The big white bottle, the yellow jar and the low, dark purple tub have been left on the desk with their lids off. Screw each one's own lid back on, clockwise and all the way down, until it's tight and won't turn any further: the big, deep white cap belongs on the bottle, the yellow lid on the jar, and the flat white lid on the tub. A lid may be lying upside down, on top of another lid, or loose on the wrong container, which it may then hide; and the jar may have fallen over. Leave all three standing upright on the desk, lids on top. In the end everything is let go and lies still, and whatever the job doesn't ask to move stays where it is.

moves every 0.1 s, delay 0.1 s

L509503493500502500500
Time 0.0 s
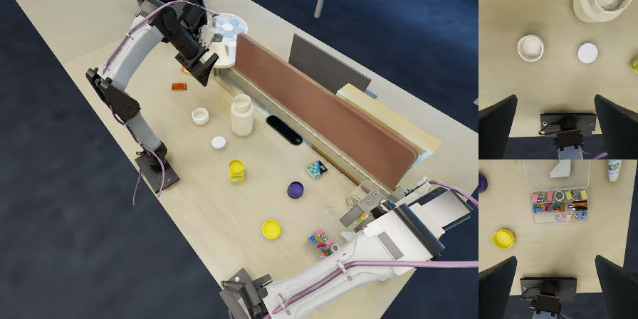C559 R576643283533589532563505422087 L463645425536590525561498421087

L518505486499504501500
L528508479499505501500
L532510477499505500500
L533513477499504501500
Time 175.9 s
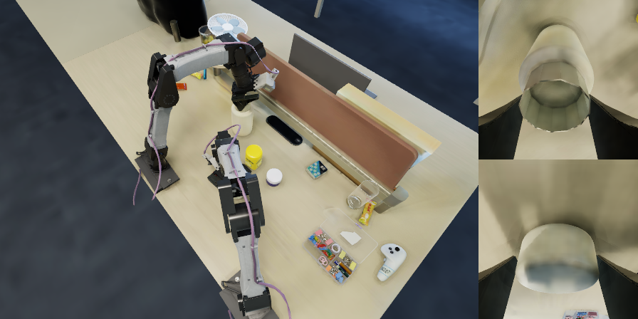C559 R498715346500600491571506570087 L504679427528596495490497401068

R498459511505500501500 L490472496
R497454513507500502500 L482470493503500494490
R499455511510502503500 L470469487504500493490
R502456509514504504500 L462465482504500492490
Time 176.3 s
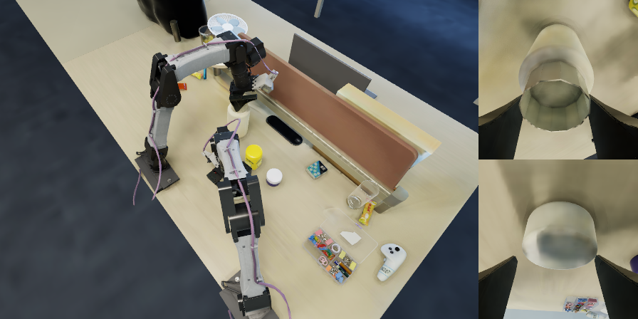C559 R498709345500599488571508569087 L499678424522597491490493401068

R503454507515505504500 L463463483505500491490
R507458502518508506500 L463473485504500492490
R511467499520511507500 L462485485503501494490
R511475495516510506500 L469491488502501496490
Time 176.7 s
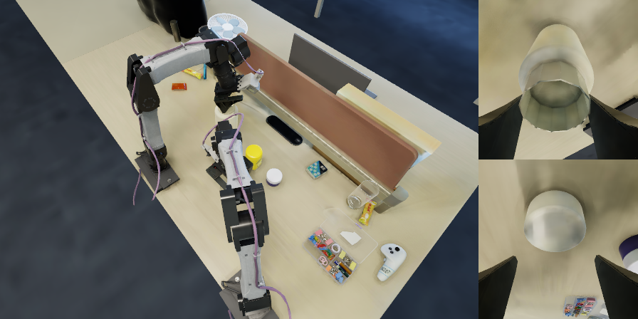C559 R498700347496600502573502568087 L486673417524597493491495401068

R512477492517511507500 L483499494502501495490
R512479492520512508500 L494506499503502494490
R516478488521514509500 L497509501503502495490
R517475488522515509500 L496505500502502496490
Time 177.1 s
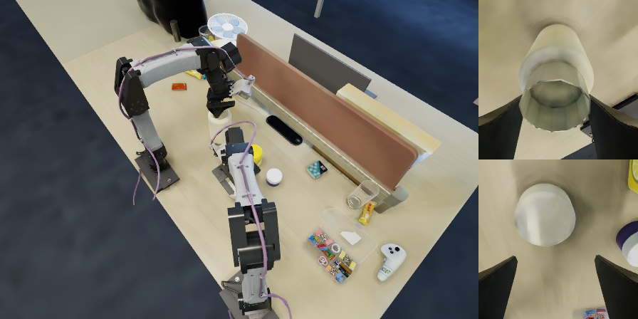C559 R503698345490597521580495560087 L481677415524597493491495401068

R517476488522515509500 L498498500502501495490
R517478487521515509500 L499499501502501495490
R518480487521515510500 L500498502502501496490
R518481487521514510500 L500498502501501497490
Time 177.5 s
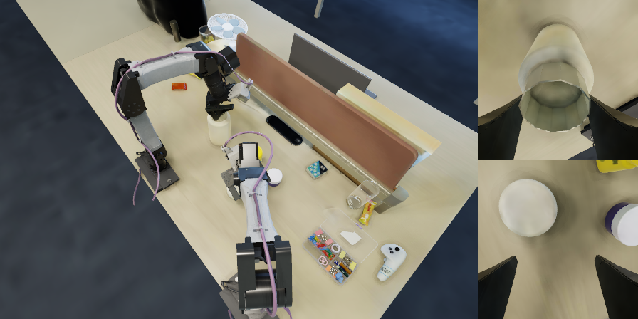C559 R509694341488588545588489546087 L480679414526596494491496401068

R517482487521514510500 L500498502501501497490
R515483486522513510500 L500498502501501497490
R515484486522513510500 L500498502501501497490
R515485484521513511500 L500498502501501497490
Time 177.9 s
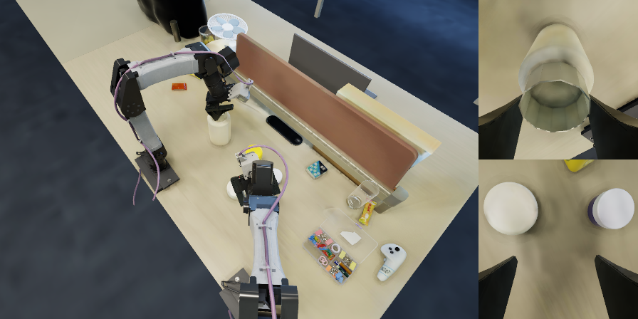C559 R516691337488574567594487531087 L480679414526596494491496400068

R515486485521513511500 L500498502501501497490
R515486484521513511500 L500498502
R513487485520512510500 L500498502
R512487487518510509500 L500498502
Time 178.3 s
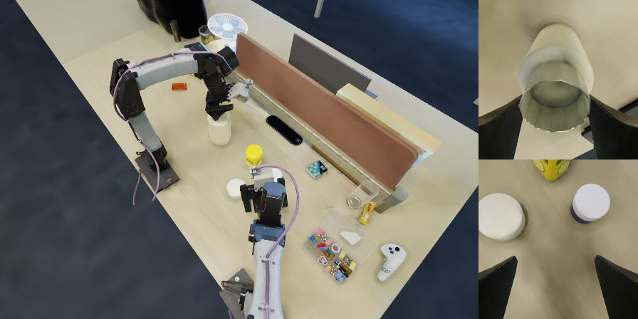C559 R522689332493555583598490515087 L480679414527596494491497400068

R509489489515509508500 L500498502
R507490491513507508500 L500498502
R506490492511506507500 L500498501
R506490493510506506500 L500498501
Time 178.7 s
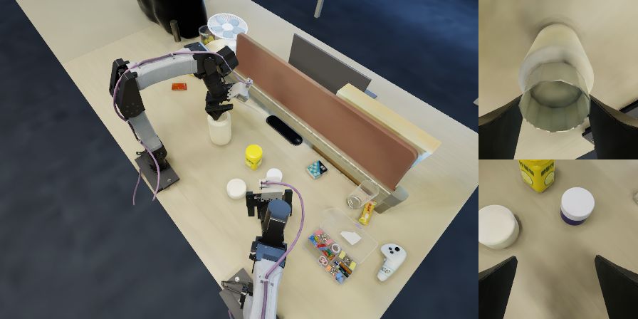C559 R525688328498541591600495505087 L480679415527596494491497400068

R506489494510505505500 L500498500
R506489495510505504500 L500498500
R506490494510505504500 L500498500
R504491496508504504500 L500498500
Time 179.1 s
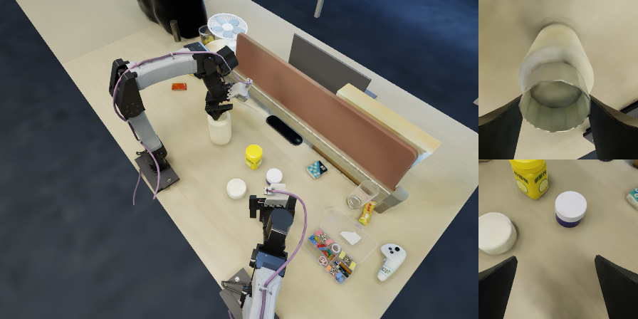C559 R527687326501533594600498500087 L480679415528596494490497401068

R503492497505503503500 L500497500
R501492499504502502500 L500498500
R501492499504501502500 L500498500
R501492499503501501500 L500498500
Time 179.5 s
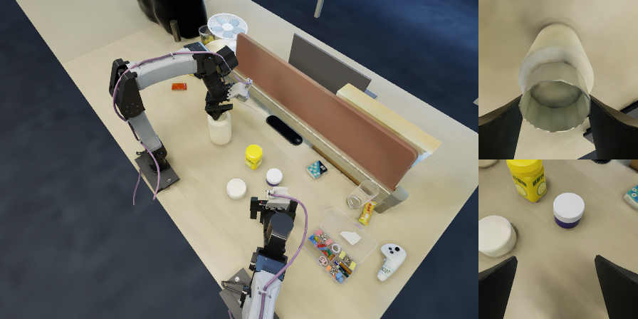C559 R528687325502531595600500498087 L480679415528596494490497401068

R502491500503501501500 L500498500
R502491500504502501500 L500497500
R502491500504502501500 L500497500
R502491500503502501500 L500498500
R502492500503502501500 L500498500
R502491500503502501500 L500498500
R502491500503502501500 L500498500
R502491500503502501500 L500498500
R502491500503502501500 L500498500
R502491500503502501500 L500498500
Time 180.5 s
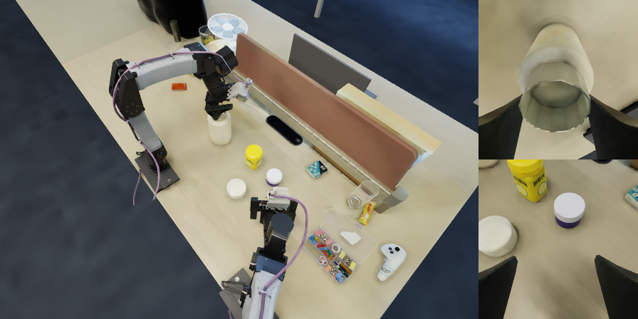C559 R528686325501530595600500498087 L480679415528596494490497401068

R502493500503502500500 L501498500
R502495500 L500498500
R502497500 L501498500
R501498500 L501498500
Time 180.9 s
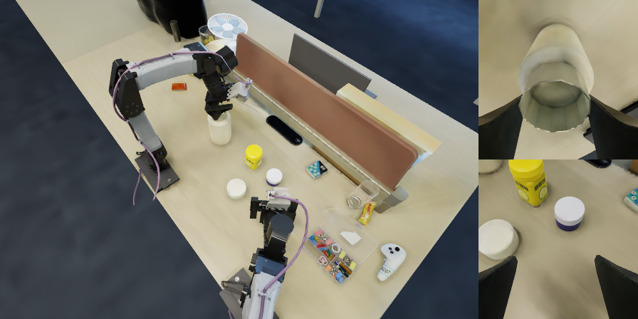C559 R528685325502528596600501498087 L480679415528596494490497401068

R501498500 L500498500
R501498500 L501498500
R501499500 L500498500
L500498500
L501498500
L501498500
L500498500500500500521
L500498500500500500521
L501498500500500500518
hold
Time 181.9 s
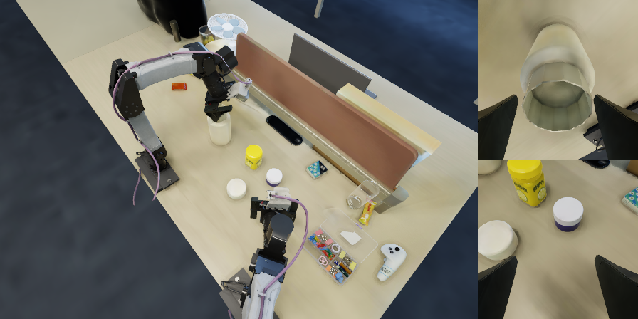C559 R528685325503528596600501497087 L480679415528596494490497401086

hold
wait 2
L500493500
L499488500
L499479501
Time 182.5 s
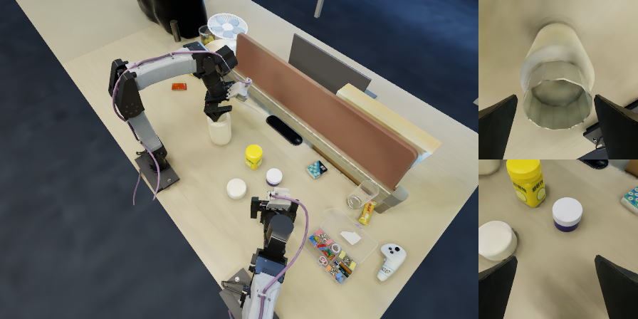C559 R528685325503528596600501497087 L480678415528596494490497401087

L498473502
L498469503
L499470503
L508471494500498501500
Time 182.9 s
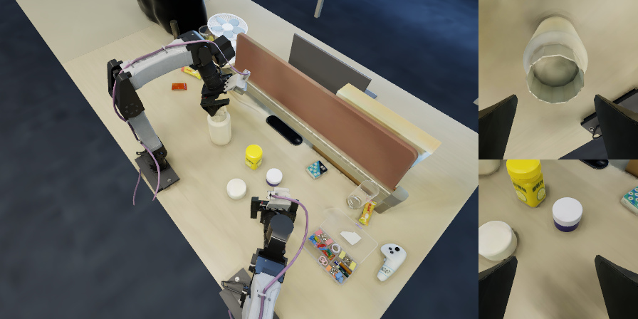C559 R528685325503528596600501497087 L478668414528596495490497401087

L517475486499496503500
L525486476498492504500
L528497471499489506500
L527503469499486508500
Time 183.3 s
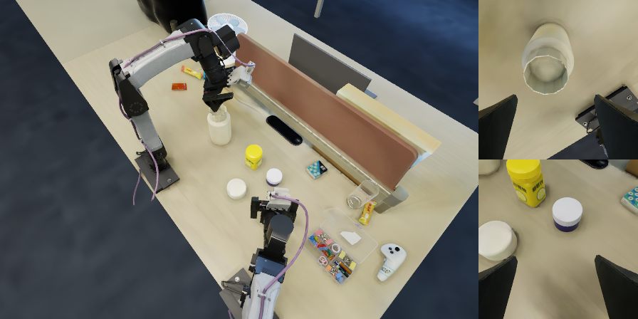C559 R528685325503528596600501497087 L483659409529596494490497401087

L518505480499487507500
L514509479500484507500
L513512474500483507500
L517515466500482508500
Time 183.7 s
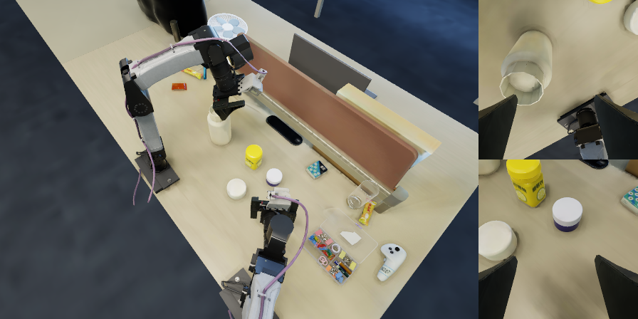C559 R528685325503528596600501497087 L489660399525597495499495400087

L514514477500484507500
L510520479501483507500
L508523477501482507500
L505530469500481510500
